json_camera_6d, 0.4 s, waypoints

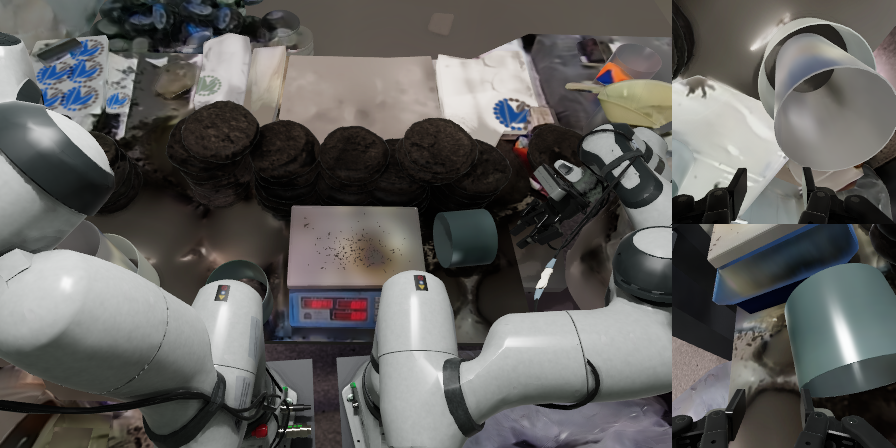R 467 36 1028, -61 63 48, 5 -58 82, 50. L -633 -50 845, -32 66 68, 53 72 -45, 49. Camera 1092, 3 -50 -87
{"right": {"position": [0.467, 0.036, 1.028], "rotation": [-0.791, -0.521, -0.322, 0.047, -0.576, 0.816], "gripper": 0.050}, "left": {"position": [-0.633, -0.050, 0.845], "rotation": [0.788, -0.213, 0.578, 0.528, 0.717, -0.455], "gripper": 0.049}}

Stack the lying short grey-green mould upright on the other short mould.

{"right": {"position": [0.461, 0.046, 1.081], "rotation": [-0.844, -0.413, -0.341, -0.118, -0.478, 0.870], "gripper": 0.050}, "left": {"position": [-0.634, -0.051, 0.846], "rotation": [0.788, -0.213, 0.578, 0.527, 0.720, -0.452], "gripper": 0.050}}
